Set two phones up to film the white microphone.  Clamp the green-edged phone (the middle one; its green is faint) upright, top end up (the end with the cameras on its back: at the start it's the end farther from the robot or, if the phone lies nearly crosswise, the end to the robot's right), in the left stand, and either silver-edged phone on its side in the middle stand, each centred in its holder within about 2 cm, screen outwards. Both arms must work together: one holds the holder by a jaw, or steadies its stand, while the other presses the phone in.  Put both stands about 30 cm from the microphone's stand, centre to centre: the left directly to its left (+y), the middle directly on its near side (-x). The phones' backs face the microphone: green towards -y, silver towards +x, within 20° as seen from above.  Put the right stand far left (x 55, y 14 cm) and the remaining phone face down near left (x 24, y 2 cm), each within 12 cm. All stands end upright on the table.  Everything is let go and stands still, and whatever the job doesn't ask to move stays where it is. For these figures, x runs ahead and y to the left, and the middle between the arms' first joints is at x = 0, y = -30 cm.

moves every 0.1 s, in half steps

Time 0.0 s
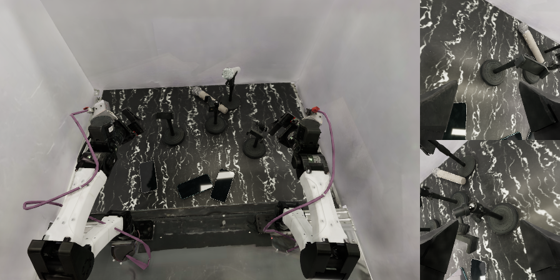C558 R570680369502542591583550475091 L430676373498540592588458520091

L507500504500508516500
L515498507500516531500
L521498508499522544500
L523494509500526551500
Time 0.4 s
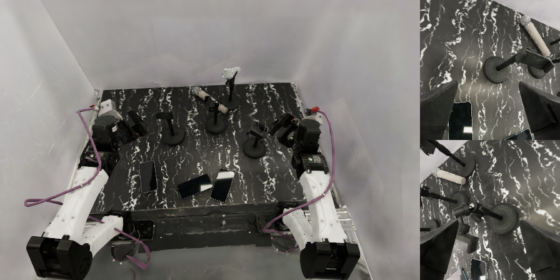C558 R570680369502542591583550475091 L433678373501542591594468514091

L517488510502526555500
L514482508504526556500
L514476508504526556500
L514472508505528554500
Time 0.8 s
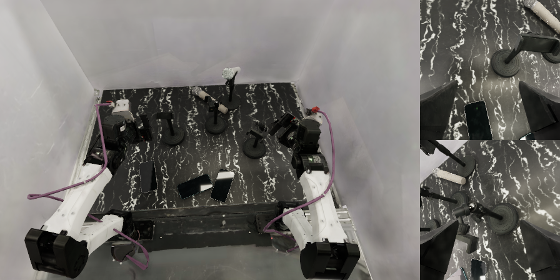C558 R570680369502542591583550475091 L436681372504544590600492500091

L515472509505528554500
L514472511506528555500
L517472510506528555500
L517470510508528554500
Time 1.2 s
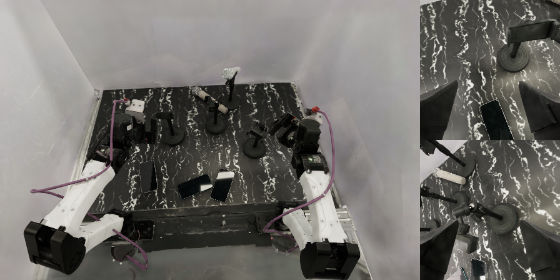C558 R570680369502542591583550475091 L439682372507546588598516485091

L516468512509526552500
L516468512509526552500
L516470512509528552500
L518468513506528552500
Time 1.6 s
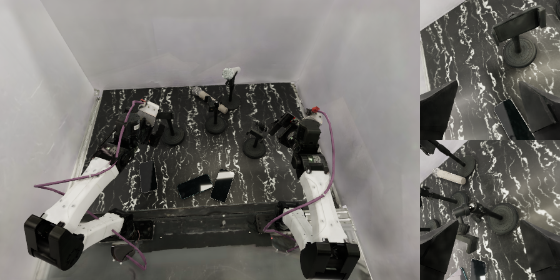C558 R570680369502542591583550475091 L442683372509547588588538471091

L516468512506528552500
L519468511507528551500
L520470510509528552500
L520472510507528551500
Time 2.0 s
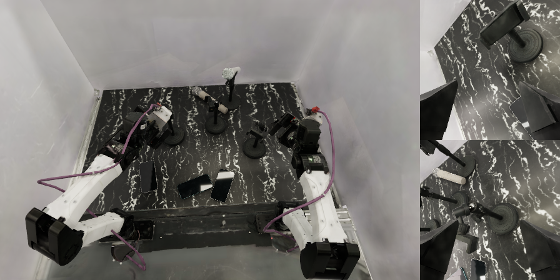C558 R570680369502542591583550475091 L445683372511550586572556459091

L521470512507528551500
L521468512507528551500
L519468511509528552500
L520470510509528552500
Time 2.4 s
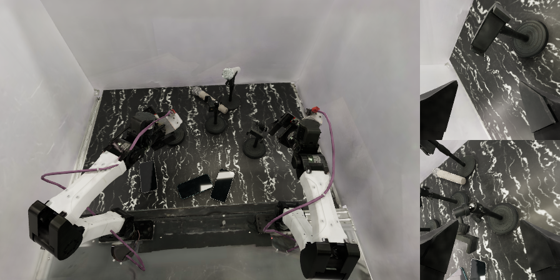C558 R570680369502542591583550475091 L448683373512552585549571450091

L520470510507528551500
L521470512507528551500
L521468512507528551500
L522470511507528551500
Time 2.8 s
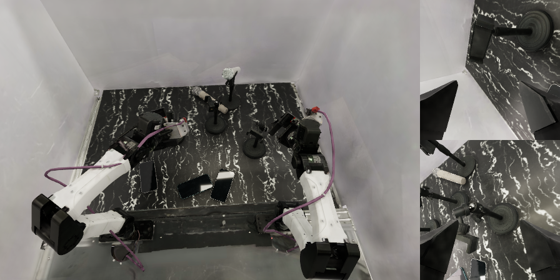C558 R570680369502542591583550475091 L450683374512555583524580444091

L522472511505528550500
L522474513506526548500
L516478524508520533500
L512480531510512518500
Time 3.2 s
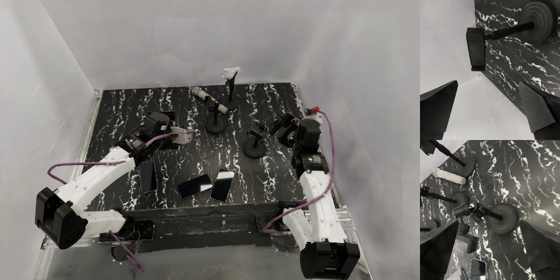C558 R570680369502542591583550475091 L452683375511557581500582442091

L509478536510508506500
L511476537513504498500
L511474537512504496500
L511472532511504493500
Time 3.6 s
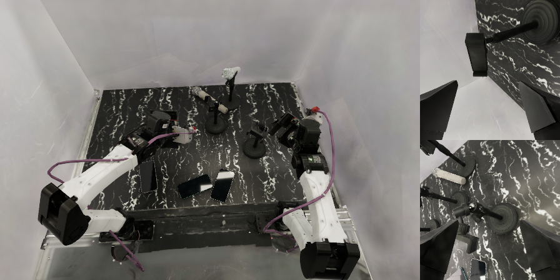C558 R570680369502542591583550475091 L452684378511557582496582443091

L508474521509502493500
L505474510509500493500
L504474505508498495500
L504474505508498495500
L504474505508498495500
L503474507508498495500
L503474507508498495500
L501474505508498495500
L501474505508498495500
L501474505508498495500
L503474507508498495500
L501474505508498495500
L501474505508498495500
L501476505508498495500
L503474507508498495500
L503476507508498495500
L507484527509498493500
L512492549511500493500
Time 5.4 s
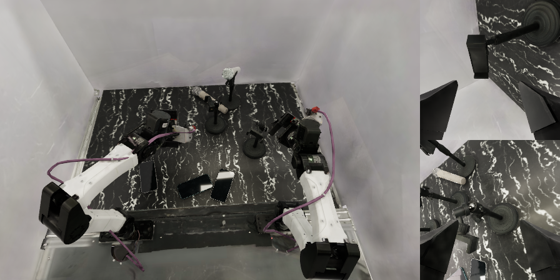C558 R570680369502542591583550475091 L453685379511556582497583444091

L514498562511500493493
L515502568510500495493
L516494563512502496489
L518482562514502492493
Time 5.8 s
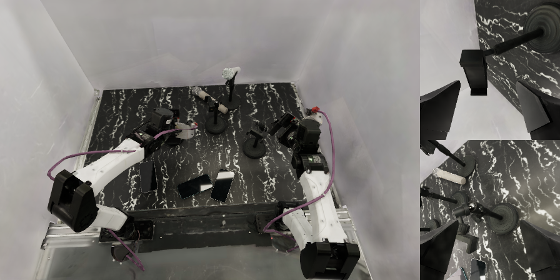C558 R570680369502542591583550475091 L454690386510556582497582444081

L517474552514502492487
L515472544514502492491
L511472525510502495471
L507476511508500495476
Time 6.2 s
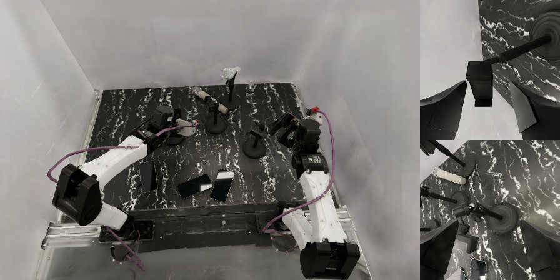C558 R570680369502542591583550475091 L455690390511555583498584445056

L505476508508500495460
L505476508507500497475
L506478506505500496482
L504490500501500498495
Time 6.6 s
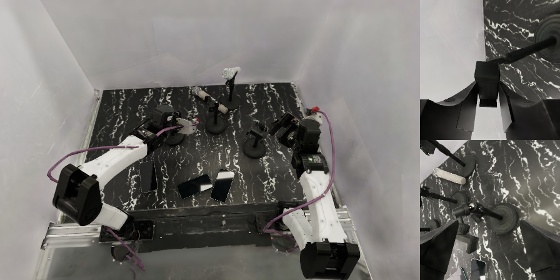C558 R570680369502542591583550475091 L455689391511552585499585448028

L502490501501500498495
L502490501501500498495
L502490501501500498472
L502490501
L502490501
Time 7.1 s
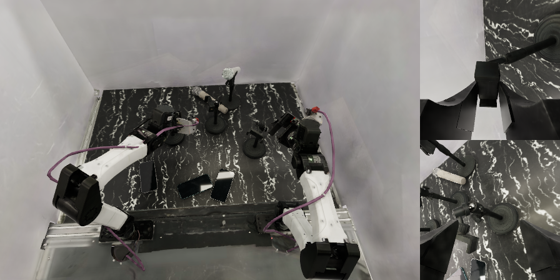C558 R570680369502542591583550475091 L455689391511552585499585448028

L502490501
L503490502
L503484499517502499490
L502478497533502499490
L500478496545502499490
L501478494550502498490
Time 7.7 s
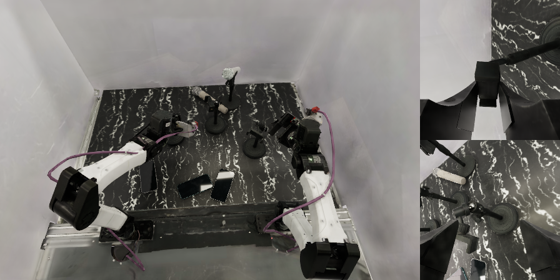C558 R570680369502542591583550475091 L455689391512542590499591458028

L502490501547500500490
L504500505545500499490
L502490504545500499490
L503482507547498496490
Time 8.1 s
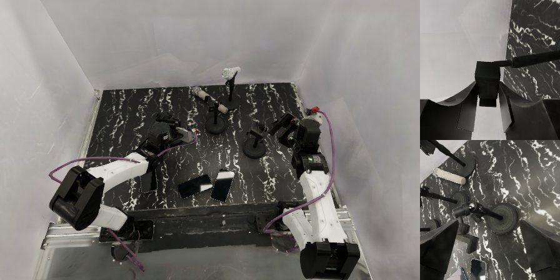C558 R570680369502542591583550475091 L455689391513522597500597477028

L501464505551500493490
L497444505555502491490
L474420517556508489490
L451394527558512488490
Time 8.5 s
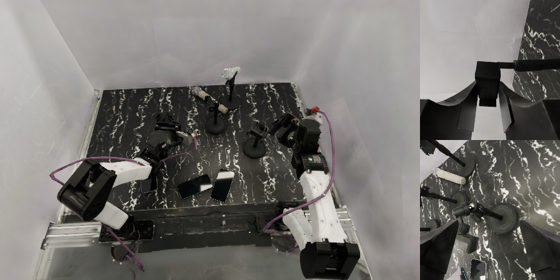C558 R570680369502542591583550475091 L454689393516507599500600493028

L431386540554516492490
L426378546551518496490
L447376538549522497490
L460380536547528500490
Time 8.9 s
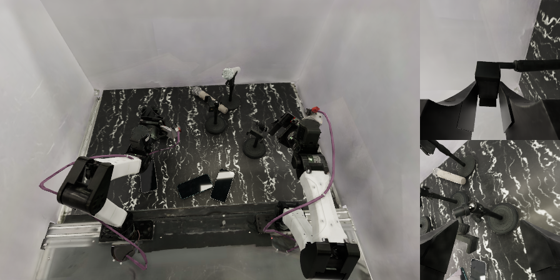C558 R570680369502542591583550475091 L438688400516503599500600497028

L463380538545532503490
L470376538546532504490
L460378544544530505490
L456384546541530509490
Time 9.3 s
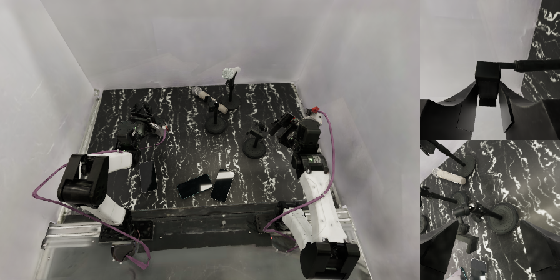C558 R570680369502542591583550475091 L429688406526503597501600497028

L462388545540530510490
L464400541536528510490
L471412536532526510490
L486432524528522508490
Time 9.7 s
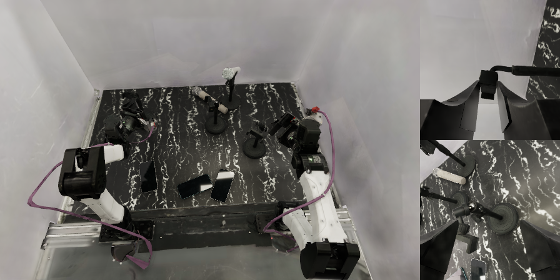C558 R570680369502542591583550475091 L421685412535499594500600501012

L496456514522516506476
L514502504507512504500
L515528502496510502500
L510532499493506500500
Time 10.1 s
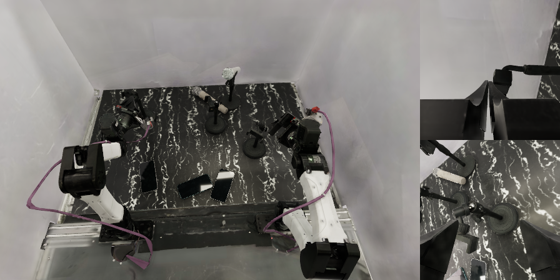C558 R570680369502542591583550475091 L420683413538496592499600505000

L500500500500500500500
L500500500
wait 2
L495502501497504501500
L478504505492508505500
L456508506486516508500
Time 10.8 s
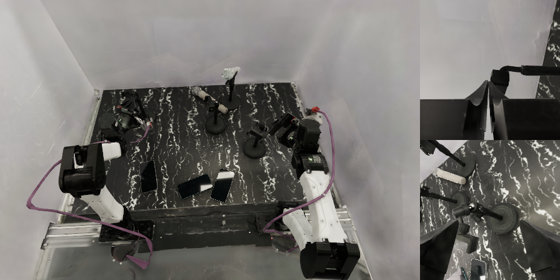C558 R570680369502542591583550475091 L419684413540497592499600503000

L439506505482522510500
L436504499480526509500
L461504495484526504500
L494506494487524502500
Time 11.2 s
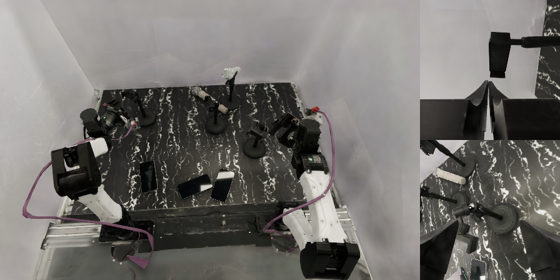C558 R570680369502542591583550475091 L406684413544505589495600497000

L515504495491520499500
L520500498496514500500
L512494500497510501500
L508490502499508502500
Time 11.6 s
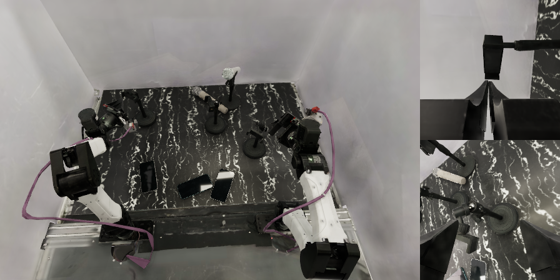C558 R570680369502542591583550475091 L408686412549508587496600494000

L507488504501506503500
L505486503502506501500
L505484503
L505486503
L505486503
L504486505
L504486505
L505486503
L504486505
L502486504502504501540
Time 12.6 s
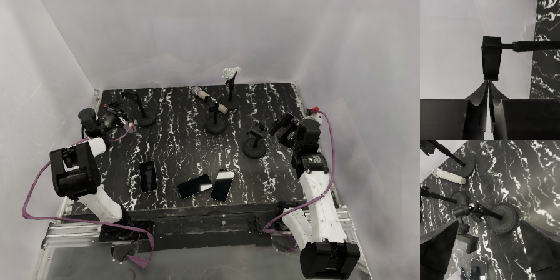C558 R570680369502542591583550475091 L408687412549508587495600493003

L504486505502504501540
L504486505502504501540
L504486505502504501540
L502486504502504501540
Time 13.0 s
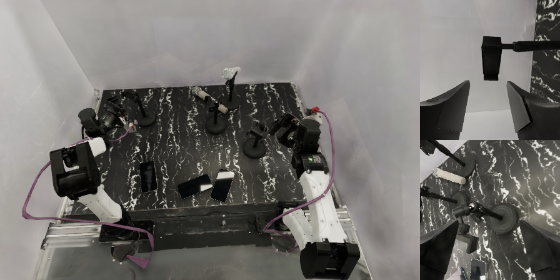C558 R570680369502542591583550475091 L408686412549508587495600493066

L502486504502504501535
L503486502502504501514
L503490502502504501507
L503490502
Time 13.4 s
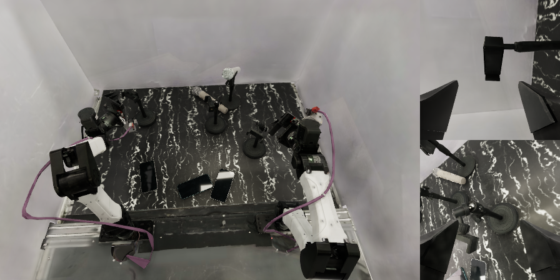C558 R570680369502542591583550475091 L408686413550508586495600494089

L503490502
L503490502
L518508509503510502500
L531524514504516505500
L531520530507512504493
L528506543509506505493
L528486547510502503490
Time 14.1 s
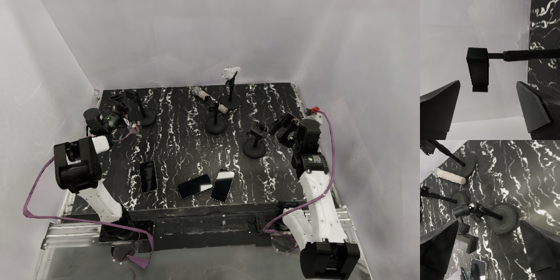C558 R570680369502542591583550475091 L412691416554509584494600493083

L525476548511500502494
L518482536507498500488
L511496528501498498491
L502500513499498497471
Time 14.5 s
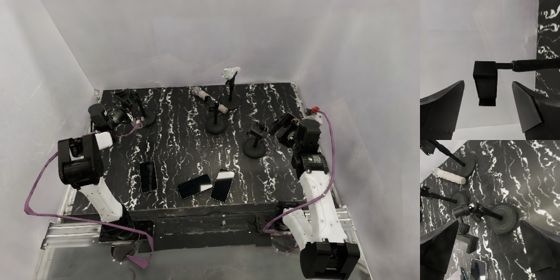C558 R570680369502542591583550475091 L415689420554507584493600496067

L500496504499500497476
L499498502499500497460
L499498502499500497475
L499498502499500497483
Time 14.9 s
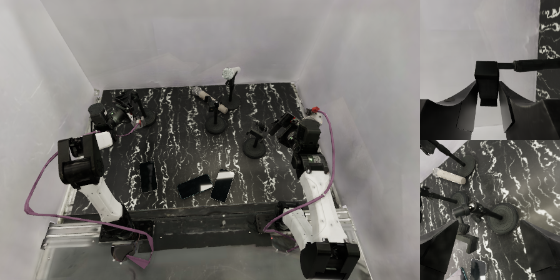C558 R570680369502542591583550475091 L415689421554507584493600497029

L499500502498500499495
L499500502498500499495
L499500502498500499495
L499500502498500499472
hold
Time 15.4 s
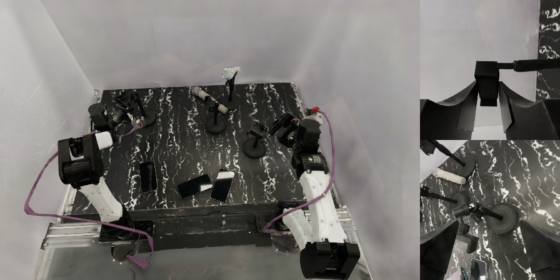C558 R570680369502542591583550475091 L415689421554507584493600497028

hold
hold
hold
L501458503509500501490
L502416501520500505490
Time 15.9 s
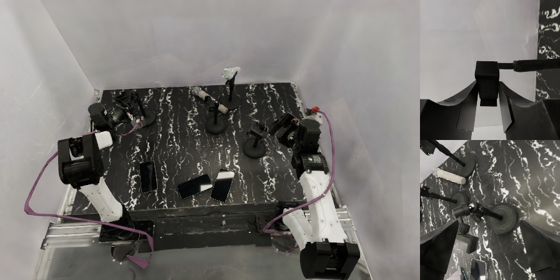C558 R570680369502542591583550475091 L415689421554507584493600496028

L511402490526494504490
L521390477532490505490
L535386461536480503490
L548382443540474503490
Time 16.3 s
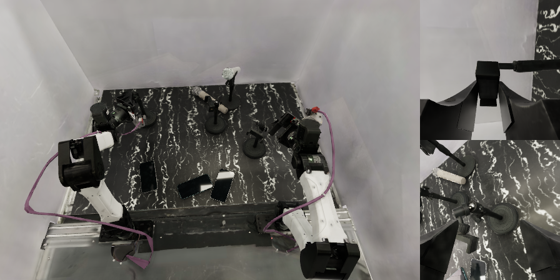C558 R570680369502542591583550475091 L417688419549509586495600493028

L543396444537474501490
L531408453535476500490
L506436475528480500490
L489456487524484503490
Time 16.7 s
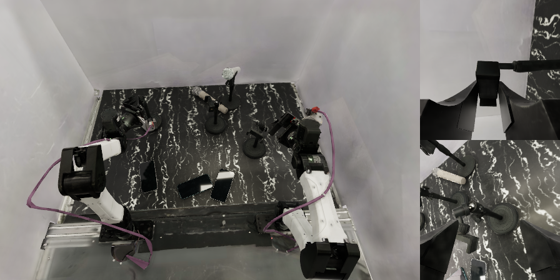C558 R570680369502542591583550475091 L424688414543509590496600492028

L486466492520488502490
L489480491515492502490
L491492492511492502490
L492500493509494501490
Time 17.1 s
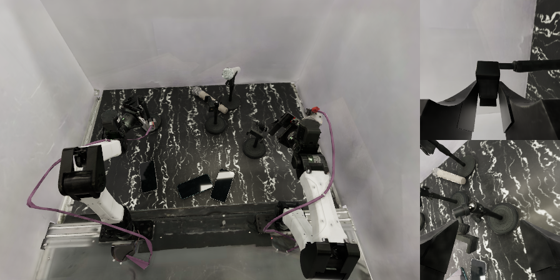C558 R570680369502542591583550475091 L423689413542509590496600492028

L492506493504494500490
L492512493503494499490
L491504495503494502490
L490498494505496503490
L490498494505496503514
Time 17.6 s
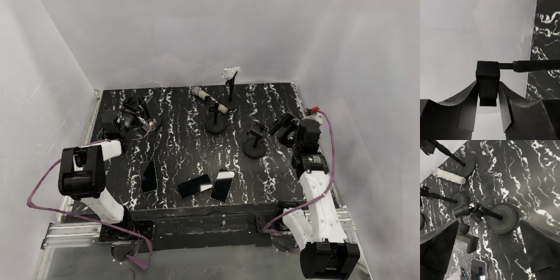C558 R570680369502542591583550475091 L423689413542508590496600492028

L490498494505496503506
L494498494505496503505
L494498494505496503500
L494498494505496503500
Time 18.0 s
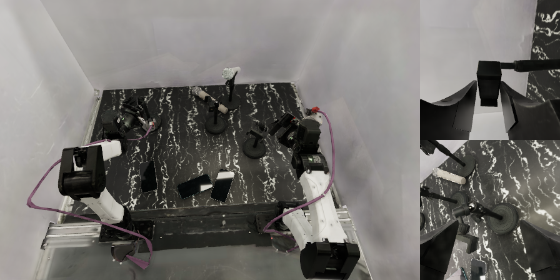C558 R570680369502542591583550475091 L423688413541508591496600493033

L494498494505498503500
L497498493505498503500
L497500493505498503533
L497500493505498503533
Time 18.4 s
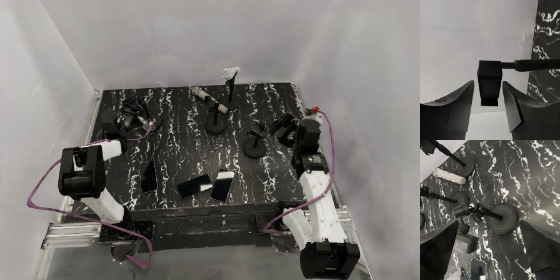C558 R570680369502542591583550475091 L423688414541508591496600493053

L497500493505498503524
L497502493
L497502493
L497504493
L497504493
L496508491
L495512490501496503500
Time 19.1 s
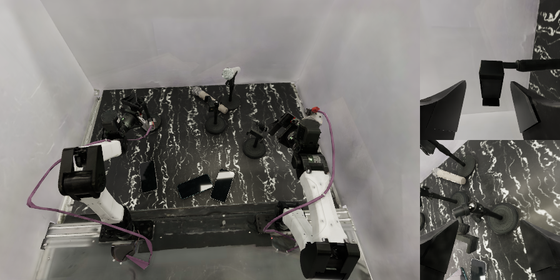C558 R570680369502542591583550475091 L423688413541507591496600494065

L495512490
L493510491
L495508492
L495506492
L496508491
L496508491
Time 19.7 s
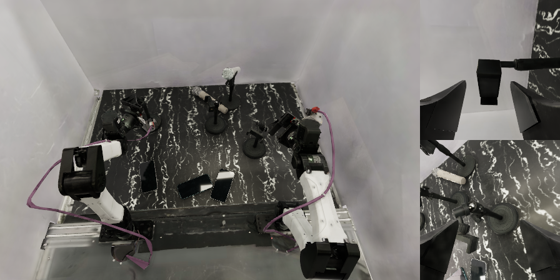C558 R570680369502542591583550475091 L422689413540508591496600493065

L495506492
L497504493
L497504493
L497504493
L497504493
L497504493
L497504493
L497504493
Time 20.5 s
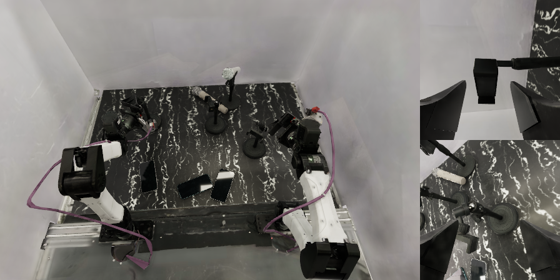C558 R570680369502542591583550475091 L422690413540508591496600493065

L498500496
L499496497
L498494499
L498496499
